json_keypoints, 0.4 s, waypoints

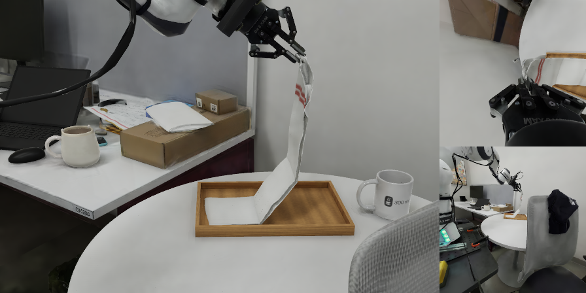R 801 213 380, 59 -52 -61, -53 31 -79, 9. Camera 49 -502 573, 57 74 -36, 80 -61 0
{"arm": {"points": [729.8, 276.1, 453.9, 808.8, 208.8, 392.0, 793.2, 218.0, 369.0]}}

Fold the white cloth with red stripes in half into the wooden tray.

{"arm": {"points": [771.5, 248.8, 401.9, 851.9, 183.7, 340.3, 841.9, 189.9, 324.0]}}
